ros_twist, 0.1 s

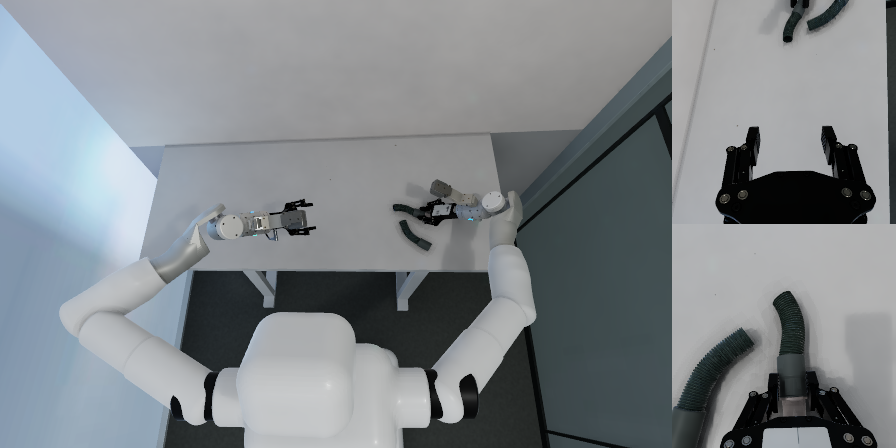R 537 -312 25, 25 67 -70, 94 -34 0, 26. L 449 46 211, 35 -74 -58, -91 -12 -40, 58. Camera 15 -36 1194, 39 1 -92, -1 -100 -1

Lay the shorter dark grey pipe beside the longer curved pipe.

right_twist: {linear: {x: -0.004, y: -0.001, z: -0.003}, angular: {x: 0.03, y: 0.03, z: -0.01}}
right_gripper: {position: 0.048}
left_twist: {linear: {x: 0.000, y: 0.000, z: 0.000}, angular: {x: 0.00, y: 0.00, z: 0.00}}
left_gripper: {position: 0.058}
